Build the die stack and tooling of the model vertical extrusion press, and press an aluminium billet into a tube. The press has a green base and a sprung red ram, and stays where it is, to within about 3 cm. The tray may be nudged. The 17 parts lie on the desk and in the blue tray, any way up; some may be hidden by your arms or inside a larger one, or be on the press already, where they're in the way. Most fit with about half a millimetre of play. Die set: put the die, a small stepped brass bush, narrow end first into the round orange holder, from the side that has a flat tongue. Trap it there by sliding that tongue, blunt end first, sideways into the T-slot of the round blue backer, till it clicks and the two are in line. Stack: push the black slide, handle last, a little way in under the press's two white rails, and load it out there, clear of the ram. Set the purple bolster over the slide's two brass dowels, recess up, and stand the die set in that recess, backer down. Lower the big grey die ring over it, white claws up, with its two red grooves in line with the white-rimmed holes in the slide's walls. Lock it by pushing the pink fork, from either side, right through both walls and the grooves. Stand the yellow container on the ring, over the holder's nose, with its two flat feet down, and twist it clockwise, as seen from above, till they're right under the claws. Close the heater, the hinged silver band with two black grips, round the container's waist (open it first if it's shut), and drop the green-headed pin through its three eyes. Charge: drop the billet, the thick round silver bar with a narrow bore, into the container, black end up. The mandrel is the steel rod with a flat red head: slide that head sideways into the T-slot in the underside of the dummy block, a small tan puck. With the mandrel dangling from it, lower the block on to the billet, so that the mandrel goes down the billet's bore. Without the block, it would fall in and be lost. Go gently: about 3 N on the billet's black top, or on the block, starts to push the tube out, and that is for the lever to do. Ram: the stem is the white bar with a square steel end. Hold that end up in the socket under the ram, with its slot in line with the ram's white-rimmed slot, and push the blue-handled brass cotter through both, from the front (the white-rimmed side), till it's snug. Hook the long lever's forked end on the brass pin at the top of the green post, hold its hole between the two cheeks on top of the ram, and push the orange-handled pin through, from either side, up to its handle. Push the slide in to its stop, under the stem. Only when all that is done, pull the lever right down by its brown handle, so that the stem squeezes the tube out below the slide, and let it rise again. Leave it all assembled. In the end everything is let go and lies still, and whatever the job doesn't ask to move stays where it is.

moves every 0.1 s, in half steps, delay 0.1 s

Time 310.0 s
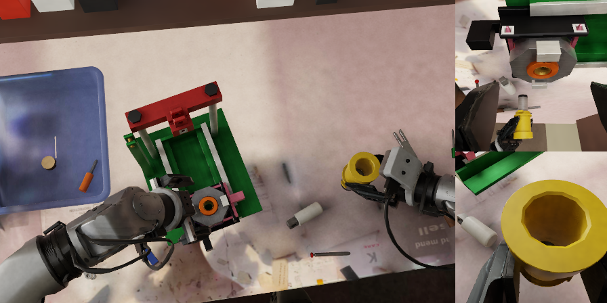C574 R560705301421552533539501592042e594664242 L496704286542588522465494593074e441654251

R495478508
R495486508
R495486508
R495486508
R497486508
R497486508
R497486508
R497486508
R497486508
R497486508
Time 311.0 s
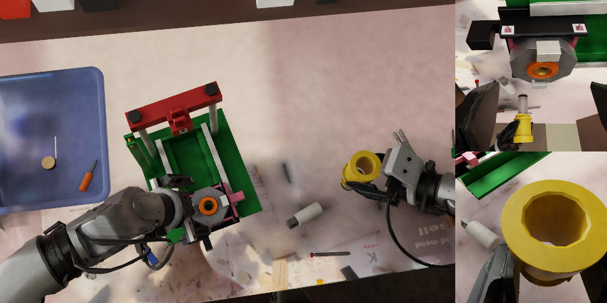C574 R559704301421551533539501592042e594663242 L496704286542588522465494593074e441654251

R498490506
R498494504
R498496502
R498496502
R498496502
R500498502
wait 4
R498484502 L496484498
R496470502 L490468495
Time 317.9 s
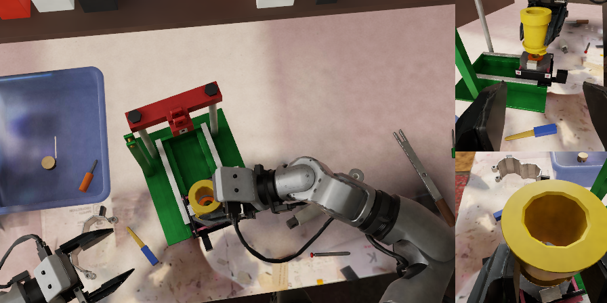C574 R496697287414550490488500599042e574675268 L470690269587517547547501412061e436648219

hold
R500504500
R502506500 L498502498
R502506500 L498502498
R502510500
R502512502
R502512502500500498490
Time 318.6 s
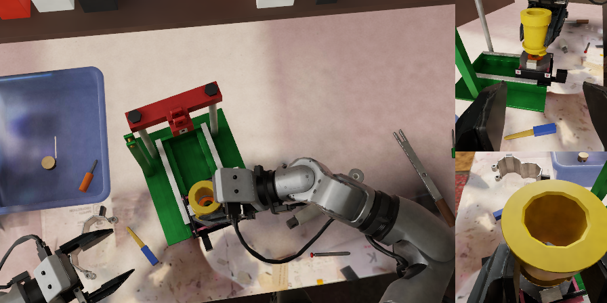C574 R496698287414550490488500599042e574675267 L469690269587517547548501412061e436648219

R504512502
R504512500
R502510500
R502510502
R502508500
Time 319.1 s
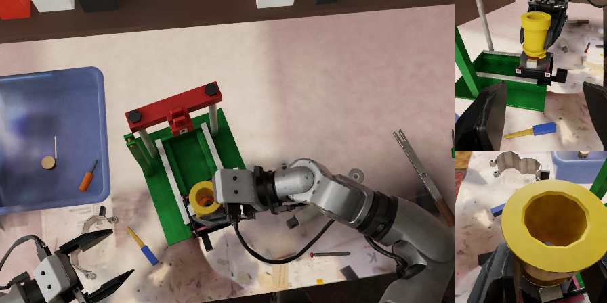C574 R496700287414551490488499599042e574676267 L469690269586517547548500412061e436647219

R502506500
R502504500
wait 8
R500500498500498502490
R502500498500496502490
hold
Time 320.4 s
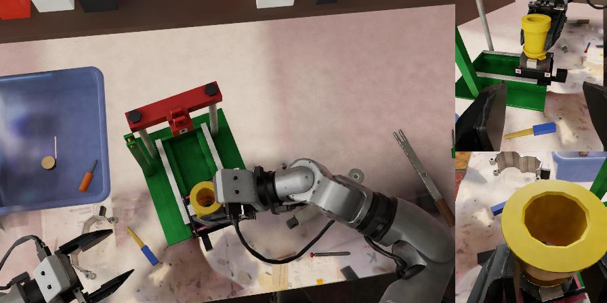C574 R497701287414550489487500599042e574676267 L469690269586517547548500412061e436647219

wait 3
R500500500
R500502500
R500504500
R500504500
R500504502
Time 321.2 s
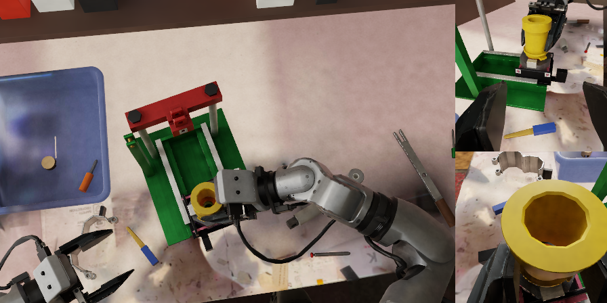C574 R497701287414550488486500599042e574677267 L469690269586517547548500412061e436647219

R498504500
R498504500
R498504498
R498504500
R498504500
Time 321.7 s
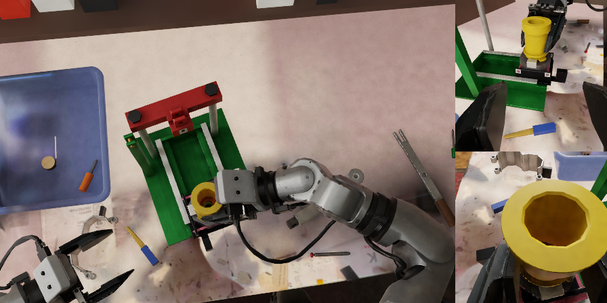C574 R497702287414550488486500599042e574677267 L469690269586517547548500412061e436647219

R500504500498502498490
R500506498
R500508498
R502508498
R502510498
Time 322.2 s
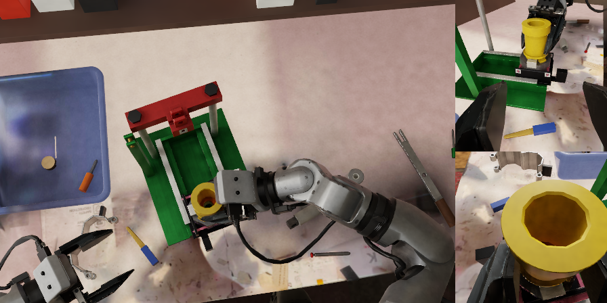C574 R497703287414551488487500599042e574677267 L469690269586517547548500412061e436647219

R502510498
R502508498
R502508500
R504508500
R504508500
R502508500
R502508500
R502510500
R502508500
R502508498
R502508498
R502508498
R504508498
R504508498
R502508498
R502508498
R502508498
R502508500
R502508500
R502508500498510496490
R502508500498520496490
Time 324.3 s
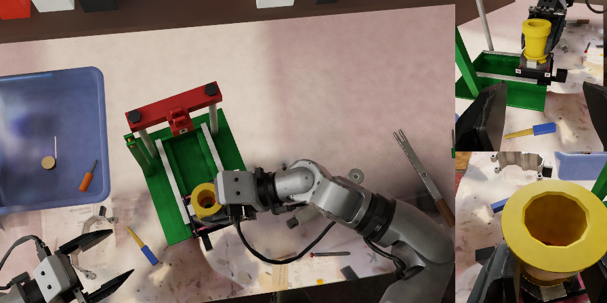C574 R497703287414550489487499599042e574678266 L469690269586517547548500412061e436647219

R504508502496528496490
R504508502496530496490
R504508502496528496490
R506508502498528498490
R506508502498528498490
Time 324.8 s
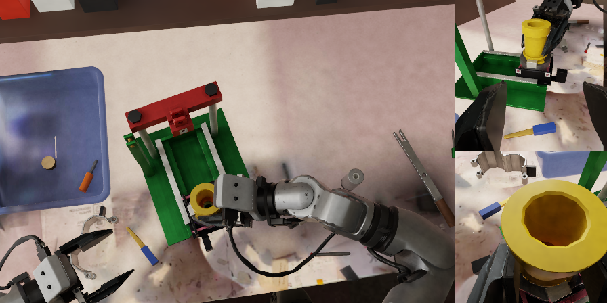C574 R497703287414550506507499600042e575679265 L469690269586517547548500412061e436647219

R506508502498530496490
R504508502498532496490
R504508502498534496490
R506508502498536496490
R506508502498538496490
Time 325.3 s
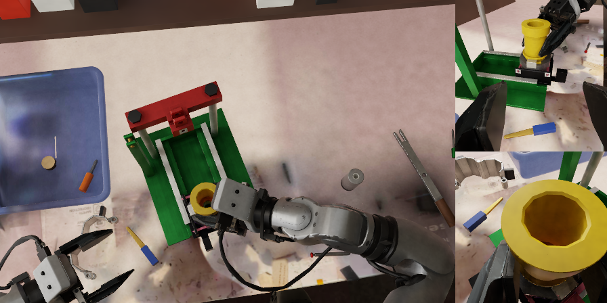C574 R497703288418550527531499595042e574683263 L469690269586517547548500412061e436647219

R506508500498540498490e477540490
R506508500498540498490e471542490
R508508501498536496490
R506508498498530496490
R504508496498518496490
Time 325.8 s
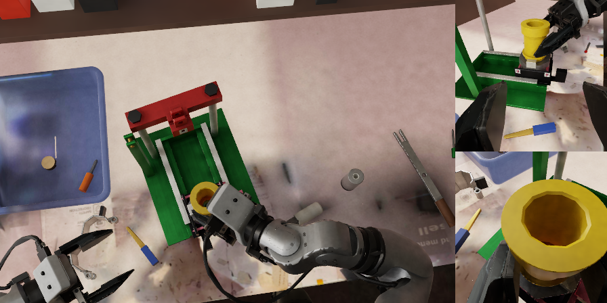C574 R497703288427550547554499584042e570689261 L469690269586517547548500412061e436647219

R504508496498508496490
R504508496
R502508496
R502506496
R502506496
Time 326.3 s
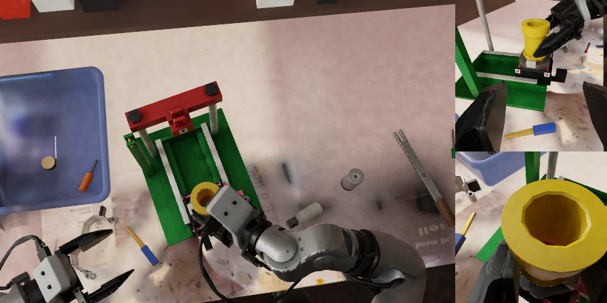C574 R497703288431550552560500580042e568691261 L469690269586517547548500412061e436647219

R502508496
R502508496
R502506496
R502506496
R502506496
R502508496
R502506496
R502506496
R502508496
R502508496
R502506496
R502506496
R500504498
R500500502500500500490
R500500502500500500514
R500500502500500500514
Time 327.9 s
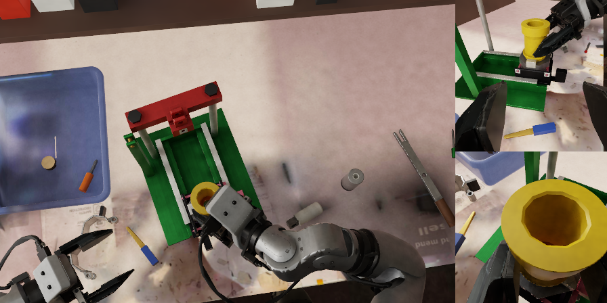C574 R497703288431551551559500580042e568691261 L469690269586517547548500412061e436647219

R500502500500500500513
hold
hold
hold
hold
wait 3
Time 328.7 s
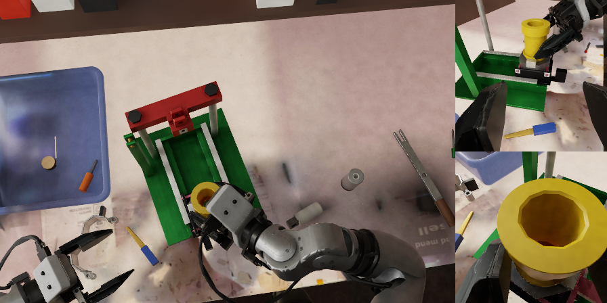C574 R498703288431551552560499580055e569691261 L469690269586517547548500412061e436647219

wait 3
R502496496 L484502499497504508500
R506494494 L468504497495508514500
R515488487 L444516498492514527479
R521484484 L428524498489518533479
R526478478 L408546497485522543488
R528476474 L396560498482524549500
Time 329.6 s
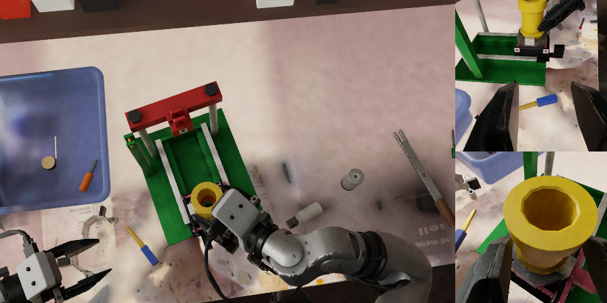C574 R501700286431550552560499580055e572689260 L459695267587535535537501407041e435650220

R530470472 L392570495482524551500
R528466474 L394570496484524551500
R528454476491498507460 L414564497487518541500
R530442480487496515460 L430560498489514535500
R527438492484492527463 L456546500494506524500
